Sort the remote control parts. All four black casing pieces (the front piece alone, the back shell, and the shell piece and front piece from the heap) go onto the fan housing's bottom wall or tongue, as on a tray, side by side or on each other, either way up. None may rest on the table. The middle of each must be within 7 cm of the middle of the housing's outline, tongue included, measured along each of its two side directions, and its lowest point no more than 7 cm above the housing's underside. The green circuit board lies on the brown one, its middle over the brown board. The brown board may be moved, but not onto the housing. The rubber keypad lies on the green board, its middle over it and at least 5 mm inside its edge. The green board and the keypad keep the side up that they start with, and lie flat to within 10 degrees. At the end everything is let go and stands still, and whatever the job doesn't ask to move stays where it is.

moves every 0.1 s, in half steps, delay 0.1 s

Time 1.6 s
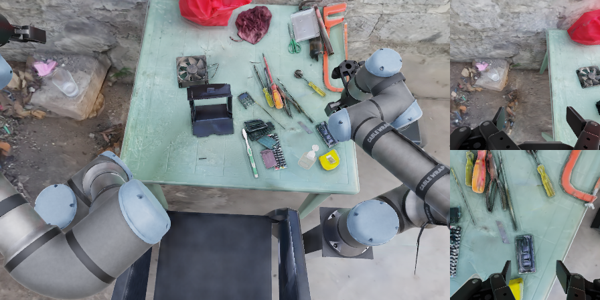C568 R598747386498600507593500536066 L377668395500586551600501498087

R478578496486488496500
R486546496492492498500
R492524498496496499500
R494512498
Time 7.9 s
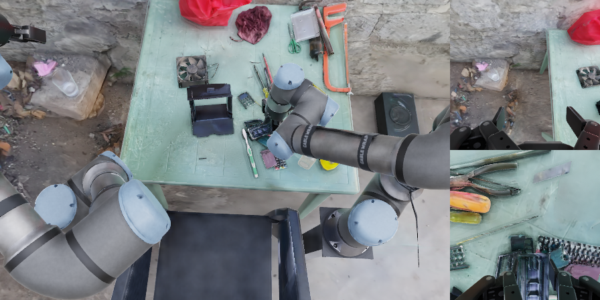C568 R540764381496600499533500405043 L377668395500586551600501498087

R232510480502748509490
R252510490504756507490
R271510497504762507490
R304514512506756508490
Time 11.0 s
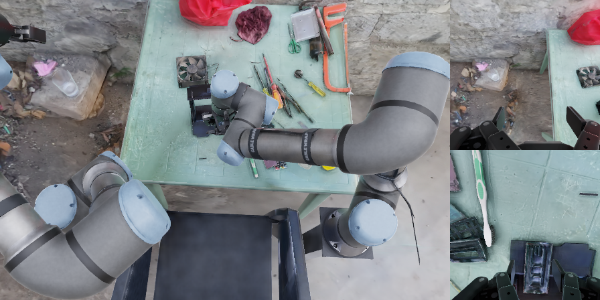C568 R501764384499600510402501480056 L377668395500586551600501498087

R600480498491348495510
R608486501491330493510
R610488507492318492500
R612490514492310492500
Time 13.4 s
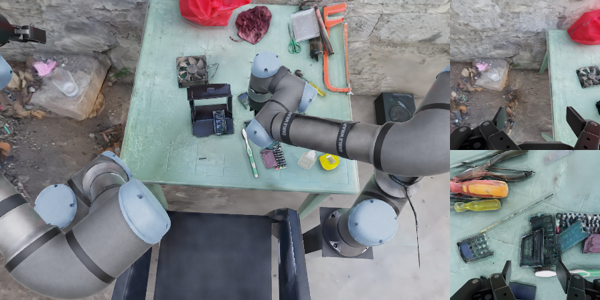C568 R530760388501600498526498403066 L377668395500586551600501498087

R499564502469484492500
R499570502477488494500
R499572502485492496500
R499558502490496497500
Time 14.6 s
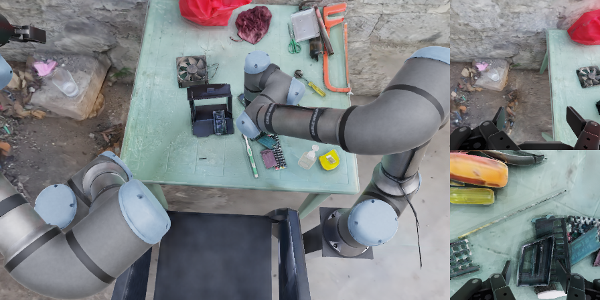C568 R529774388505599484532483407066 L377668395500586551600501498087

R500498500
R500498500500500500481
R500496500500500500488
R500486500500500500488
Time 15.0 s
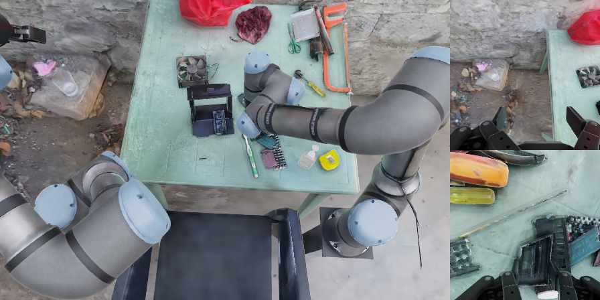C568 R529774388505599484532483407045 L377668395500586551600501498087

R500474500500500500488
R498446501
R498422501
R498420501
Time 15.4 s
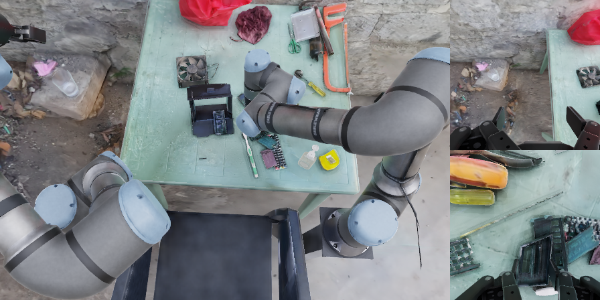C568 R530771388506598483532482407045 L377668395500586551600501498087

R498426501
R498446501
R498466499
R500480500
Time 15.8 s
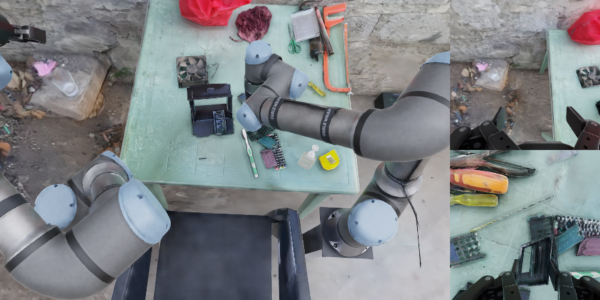C568 R529762388506598483532482407045 L377668395500586551600501498087

R500490500
R498494501
hold
hold
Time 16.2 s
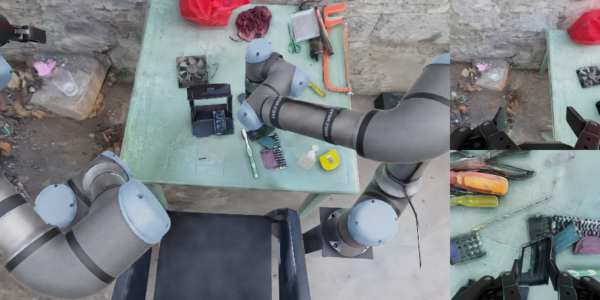C568 R530761388506598483532482407045 L377668395500586551600501498087

hold
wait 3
R492502490502510501490
R484502481502520501490
R460506456506550502490
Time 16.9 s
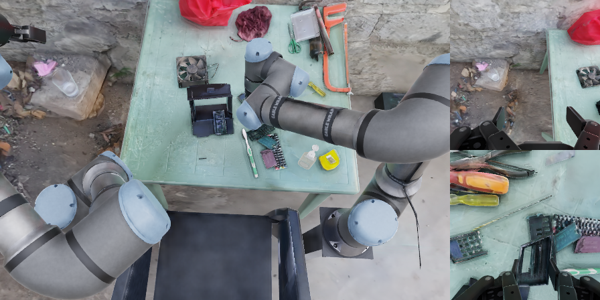C568 R529760388505599484531483407045 L377668395500586551600501498087

R440508432508578502490
R408510411510610503490
R383512397512636503490
R361512416514652502490
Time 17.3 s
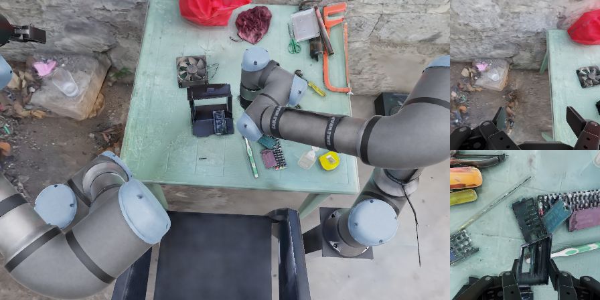C568 R522761381500599487504487401045 L377668395500586551600501498087

R347514437516664500490
R335514482517672498490
R324516522518682495490
R325520549517680492490
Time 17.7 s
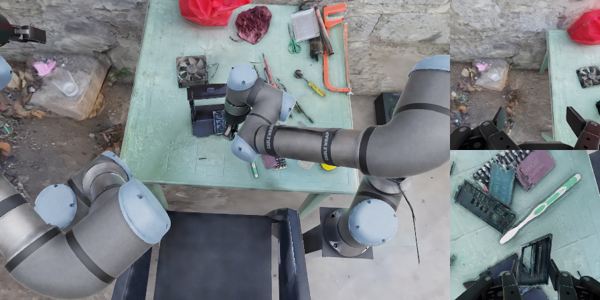C568 R507762374494600494450491414045 L377668395500586551600501498087

R328522569515678490490
R352532569513652491490
R381542563511626491490
R419546546508590494490
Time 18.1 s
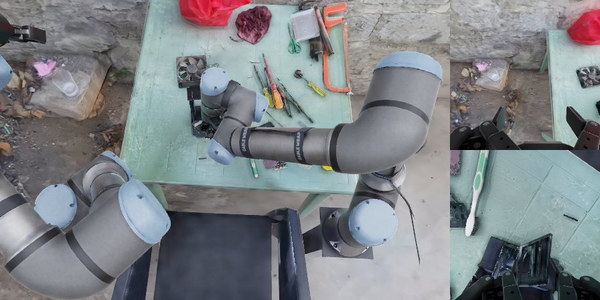C568 R489764379496600502409497460045 L377668395500586551600501498087

R452548530505554495490
R477542516503528497490
R491536510502514499490
R496526505502506499490
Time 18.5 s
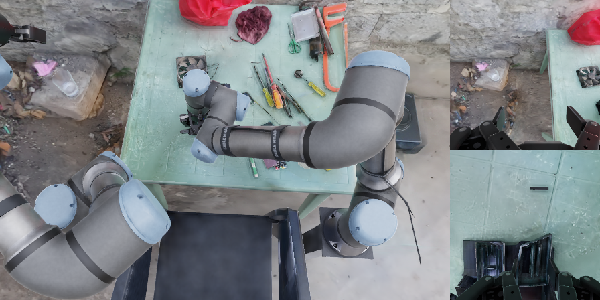C568 R481769383499600505401500488045 L377668395500586551600501498087

R499518504
R501514502501502498514
R503510503501500498511
R505508504501500498511
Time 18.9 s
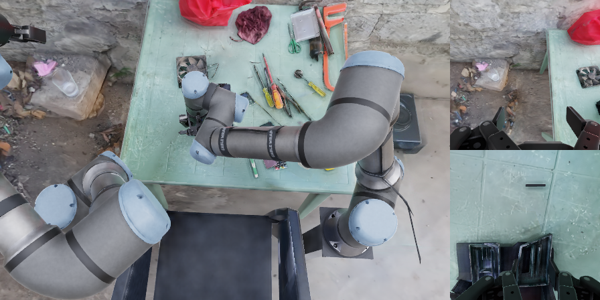C568 R480771383499600506401500490045 L377668395500586551600501498087

R503506503501500498511
R503504503
hold
hold
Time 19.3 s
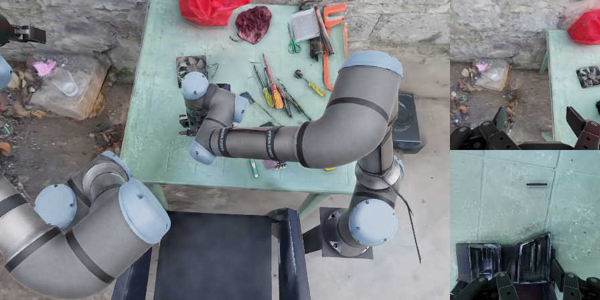C568 R481772384500600506401501490056 L377668395500586551600501498087

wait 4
R498486499
R498474499
R510450494499502502500
R524428490499506502500
R558430477498530501500
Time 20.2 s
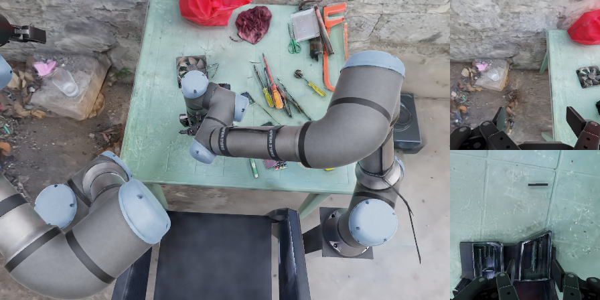C568 R481770384500600506401501490056 L377668395500586551600501498087

R593440463498552501500
R638458449496592501500
R675474438493626502500
R693484447493650504500
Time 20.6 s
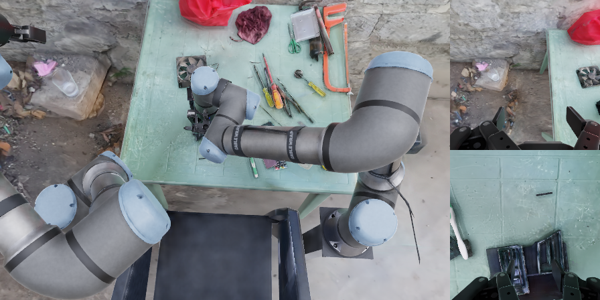C568 R491762381501600505400500510056 L377668395500586551600501498087

R702490458492666506500
R678494480492650506500
R652496496494632507500
R607498502495594505500
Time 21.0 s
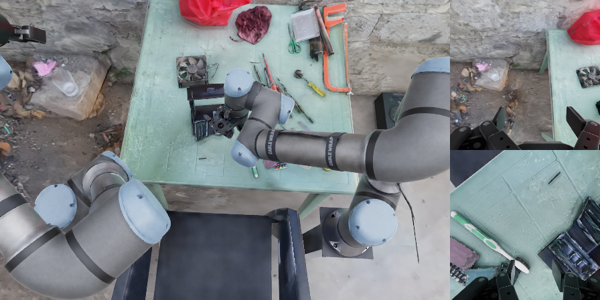C568 R514760376501600502426500567056 L377668395500586551600501498087

R569498505497562503500
R539498502498536501500
R521500500498518501500
R509500498499508502500
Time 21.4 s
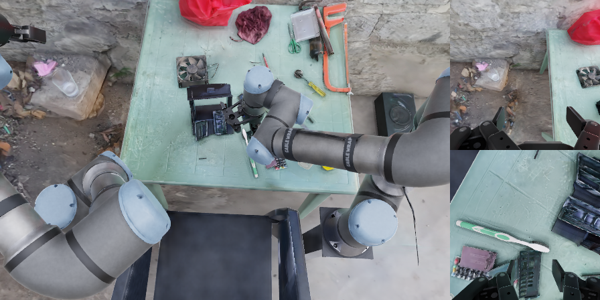C568 R525760377500600500450500587056 L377668395500586551600501498087

R505500497
R501500496
hold
hold
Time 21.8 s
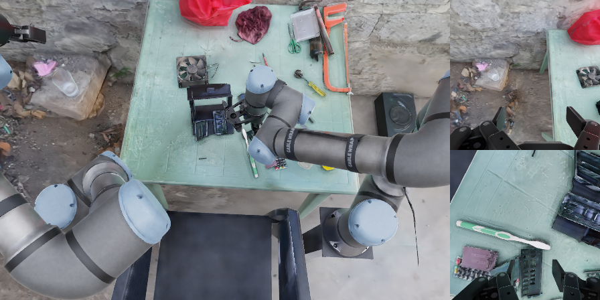C568 R526760377500600500453500588056 L377668395500586551600501498087

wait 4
R505512504488500492500
R512524508475500485500
R515548512470500481500
R517568513466500480500
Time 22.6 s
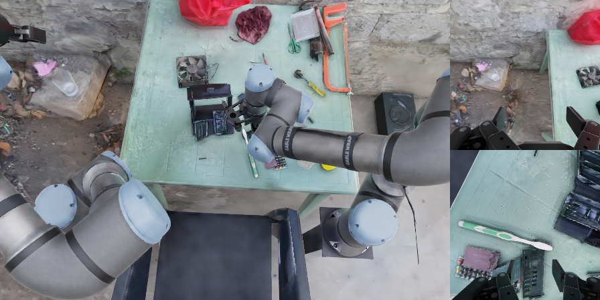C568 R526761376502600496453505588056 L377668395500586551600501498087

R514576510475500487500
R509576507482500491500
R505562505491500495500
R503548503
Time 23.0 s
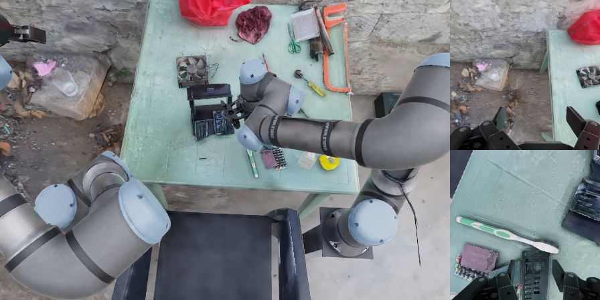C568 R528770378508598485453518587056 L377668395500586551600501498087

R501532502
R501520502
R502512501
R502506501
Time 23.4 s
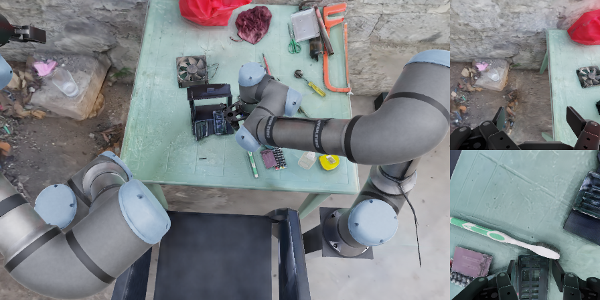C568 R527774378509598484453519586056 L377668395500586551600501498087

R504504501498500499477
R504504501498500499477
R504502501498500499477
hold
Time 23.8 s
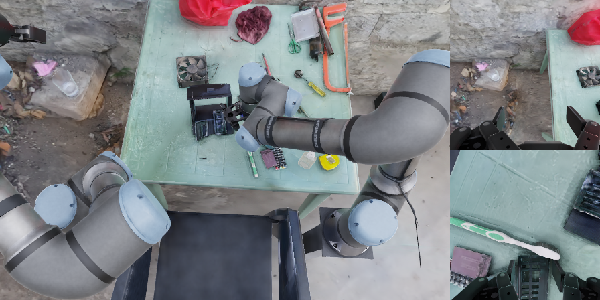C568 R528775378509598483453519586050 L377668395500586551600501498087

R501498502500500500489
R499498502500500500489
R499486502500500500489
R499476502
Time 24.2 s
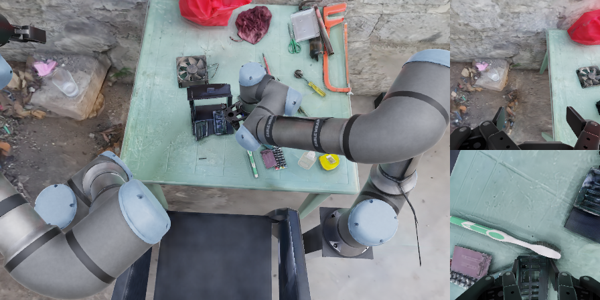C568 R528775378509598483453520586044 L377668395500586551600501498087

R498448499
R498422501
R498420499
R498424499
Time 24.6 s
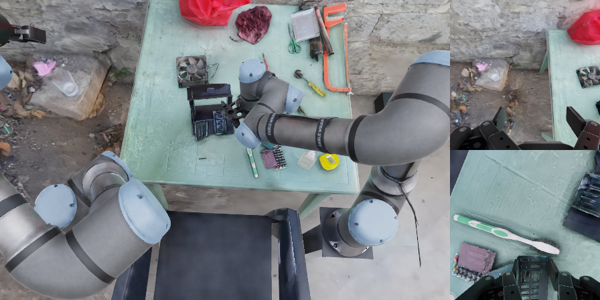C568 R528770378509598482453520586044 L377668395500586551600501498087

R498446499
R498464499
R498478499
R498488499
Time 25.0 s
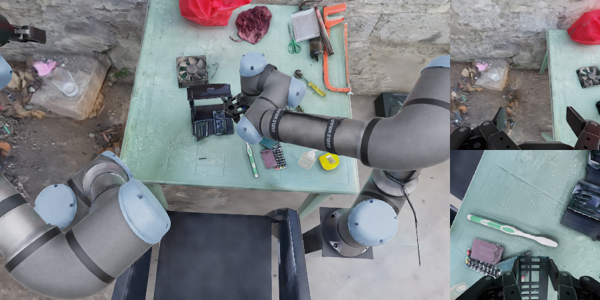C568 R528763378509598482453520586044 L377668395500586551600501498087

R498492499
R498496501
hold
hold
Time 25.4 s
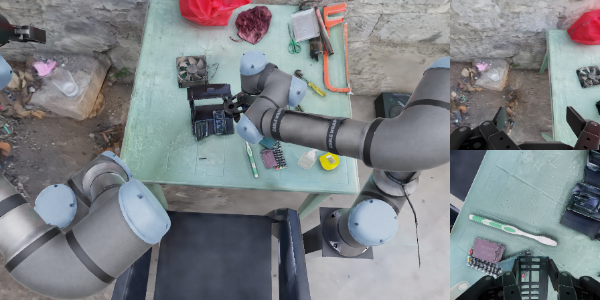C568 R528762378509598483453520586044 L377668395500586551600501498087

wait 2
R494502492502490501490
R488502484504480499490
R468504464510452503490
R452506447514424504490
R426506422518392509490
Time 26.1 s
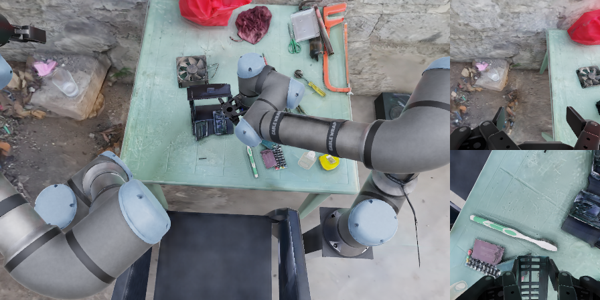C568 R526761376510598485446518582044 L377668395500586551600501498087

R404508403520366512490
R393508392520354516490
R386508386518348517490
R398508397514366516490
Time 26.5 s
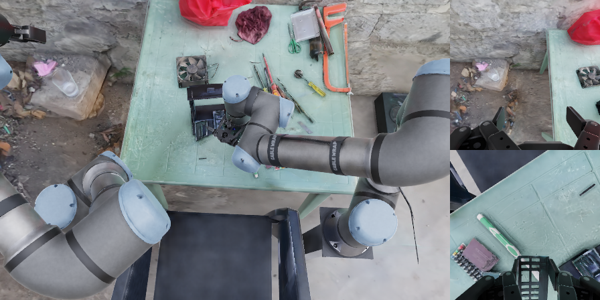C568 R515762366509600497412509546044 L377668395500586551600501498087

R413506410510386515490
R436504453508420510490
R457504492504448507490
R470502558503472503490
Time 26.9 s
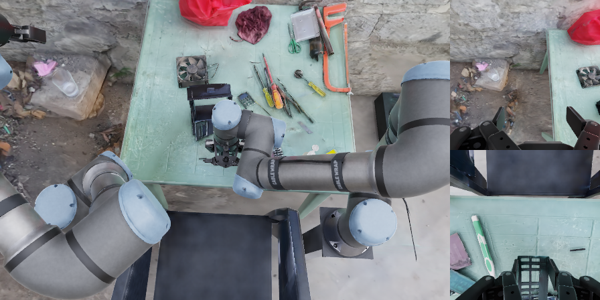C568 R503763355501600505400501499044 L377668395500586551600501498087

R478504612502486501490
R480506648502494501490
R483512667
R489524644
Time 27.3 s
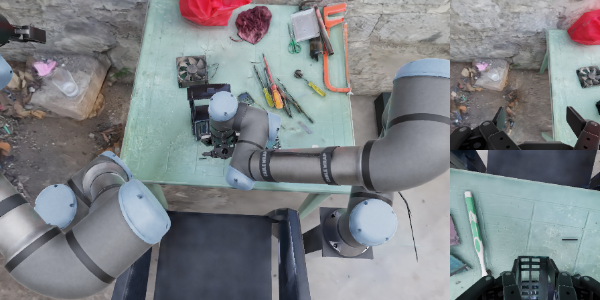C568 R500763365499600506400500490044 L377668395500586551600501498087

R493534616
R497540578
R499540548
R501536525
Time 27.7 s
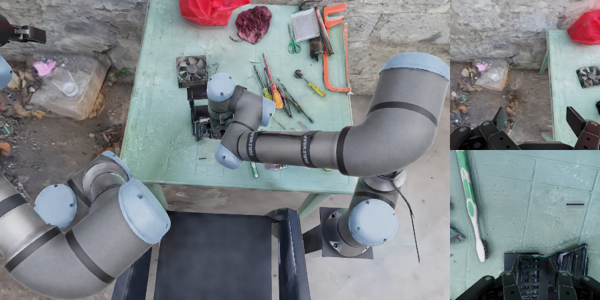C568 R498766379499600506400500490044 L377668395500586551600501498087

R503532513
R502522507
R503516505
R504512501501500498514
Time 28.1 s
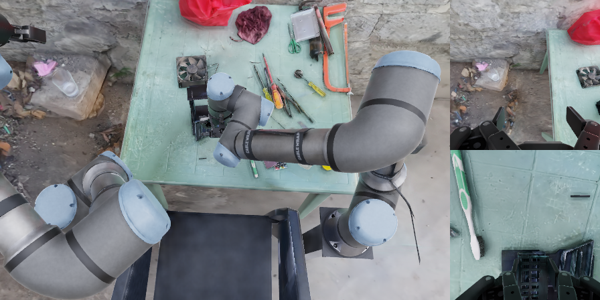C568 R498769382499600506401500490044 L377668395500586551600501498087

R506510502501500498512
R506508502501500498512
R506506502501500498512
R506506502
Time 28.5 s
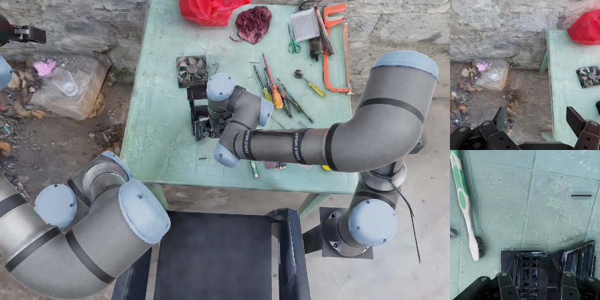C568 R498770382499600506400500490054 L377668395500586551600501498087

R504504501
hold
hold
hold
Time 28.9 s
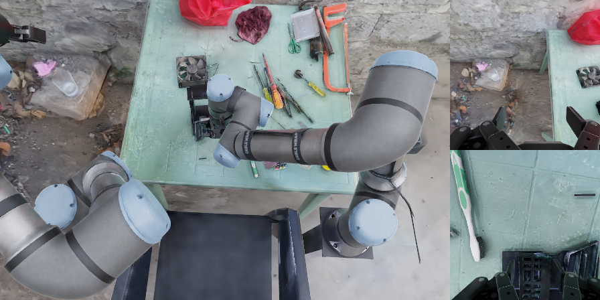C568 R499771382500600506401501490056 L377668395500586551600501498087

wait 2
R500486500
R500474500
R510450501499496502500
R518428503499494502500
R550430506498472501500
R579438507498450501500
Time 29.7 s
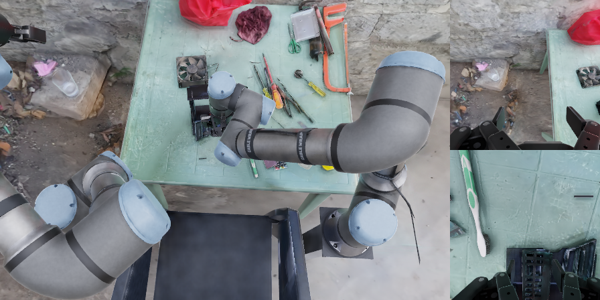C568 R500767382500600506401501489056 L377668395500586551600501498087

R610456516496410499524
R633472522496378499524
R627484543494350498524
R615490563495330496524
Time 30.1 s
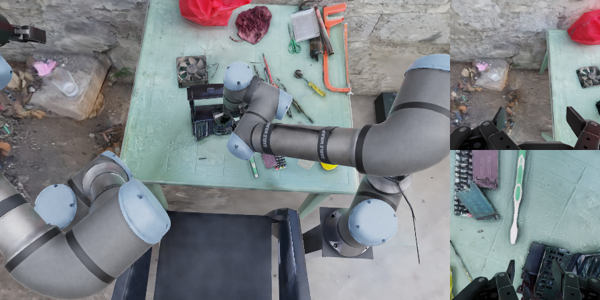C568 R514760385499600505413501452070 L377668395500586551600501498087

R582494595495318496511
R556498621495306496500
R531498643497298495500
R513500663497288495500
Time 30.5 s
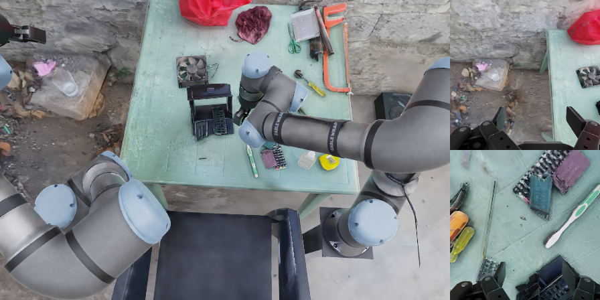C568 R522760392498600502449501414080 L377668395500586551600501498087

R504502659497300495500
R497502653499310496500
R496502628499342496500
R495502602499376498500
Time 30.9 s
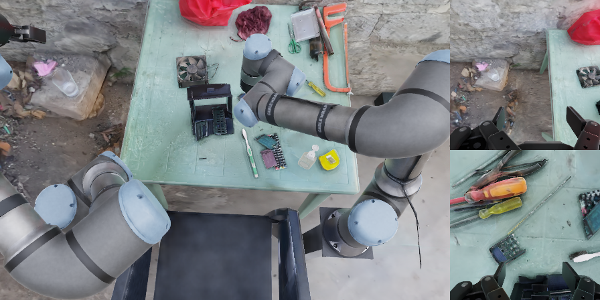C568 R523760405499600500508501400080 L377668395500586551600501498087

R497500572499412498500
R498500545498446499500
R498500524500472500500
R499500512500486500500
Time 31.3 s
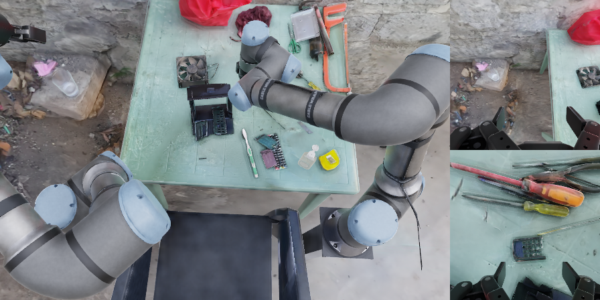C568 R523760415500600500548500412080 L377668395500586551600501498087

R498498506500494500500
hold
hold
hold
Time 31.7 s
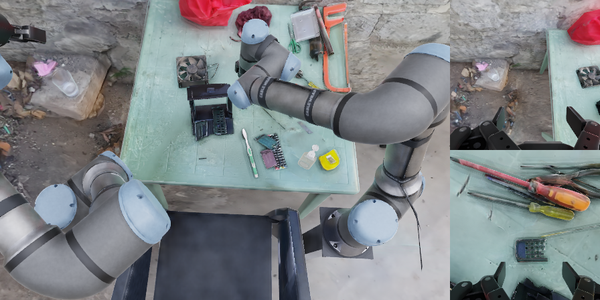C568 R523760416500600500552500415080 L377668395500586551600501498087

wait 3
R500514500500496500500
R501526502500492500500
R499554502500492500500
R502580501500494500500
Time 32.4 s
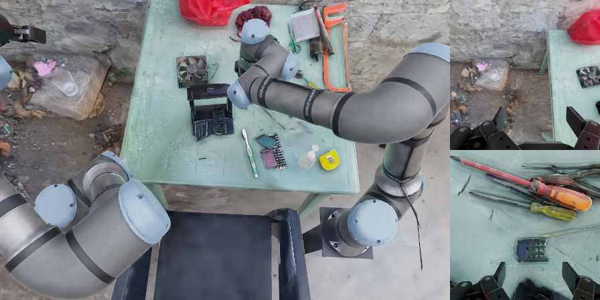C568 R523761416500600500553500415080 L377668395500586551600501498087

R502588501
R502588499
R502572499
R502556499
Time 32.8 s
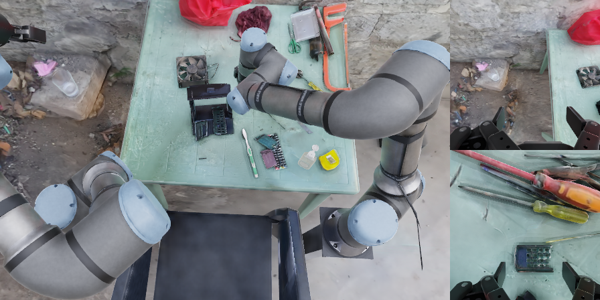C568 R523770416500600500554500416080 L377668395500586551600501498087

R502536499
R502522499
R502514499
R501508498
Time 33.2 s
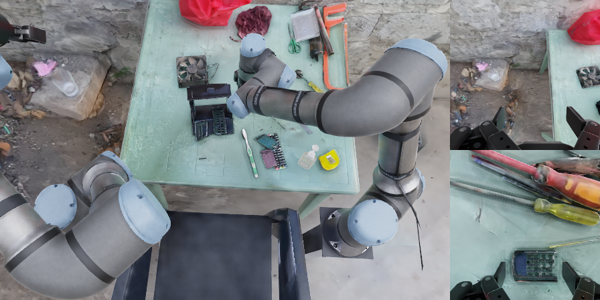C568 R523775416500600500554500416080 L377668395500586551600501498087

R501504498500498500472
R499502498500498500472
R499500498500498500472
hold
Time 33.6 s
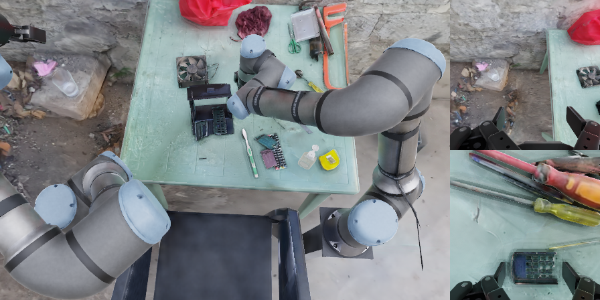C568 R523776416500600500555500416073 L377668395500586551600501498087

R498496499500500500486
R498496499500500500489
R498484499500500500489
R498474499500500500489
R498446499
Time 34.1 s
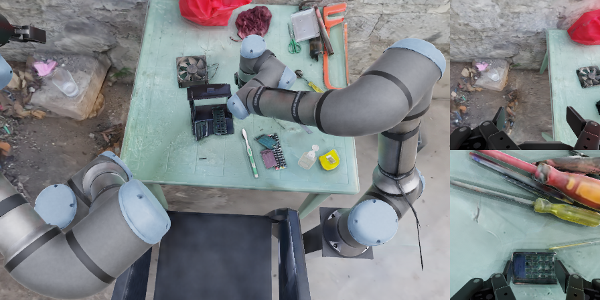C568 R523776416500600500555500417064 L377668395500586551600501498087

R498418501
R498416501
R498420501
R498442501
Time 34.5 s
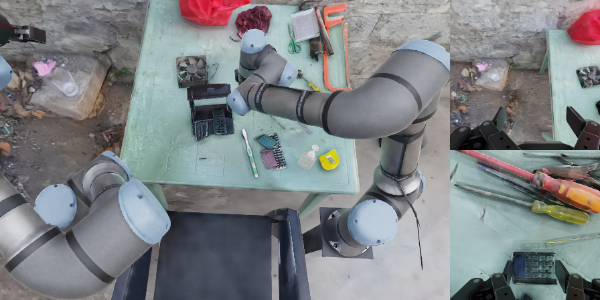C568 R523769416500600500555499417064 L377668395500586551600501498087

R498460501
R498476501
R498484501
R498490501
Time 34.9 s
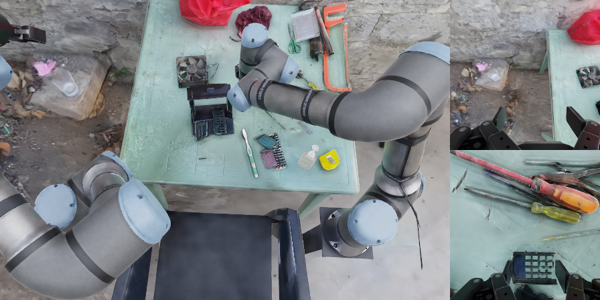C568 R523764416500600500555499417064 L377668395500586551600501498087

R498496501
hold
hold
hold
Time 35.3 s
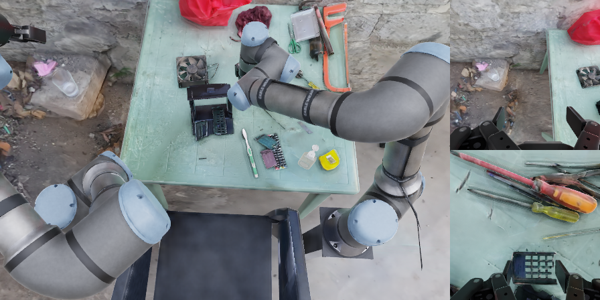C568 R523763416500600500555500417064 L377668395500586551600501498087

hold
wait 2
R501504498
hold
hold
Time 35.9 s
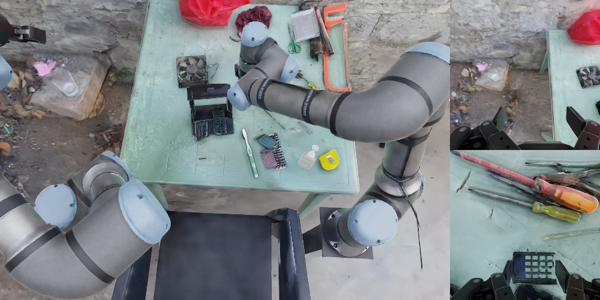C568 R523763416500600500555500417064 L377668395500586551600501498087

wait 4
R500498492500510500490
R500498484500520500490
R501496459499550502490
R500494438499578502490
R501494407499610504490
